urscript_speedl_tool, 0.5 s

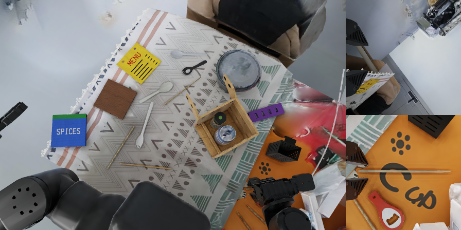R 290 999 -56, 0 100 0, 20 0 -98, 25. L -559 955 244, 56 25 79, 63 -75 -21, 45. Camera 1035, 0 98 21, 100 0 0

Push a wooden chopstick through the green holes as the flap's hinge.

speedl(in_tool([0.000, 0.000, 0.000, 0.00, 0.00, 0.00]), a=5) # right
rq_move(198) # right
speedl(in_tool([-0.215, 0.004, -0.058, -0.47, -0.07, -1.01]), a=5) # left
rq_move(159) # left
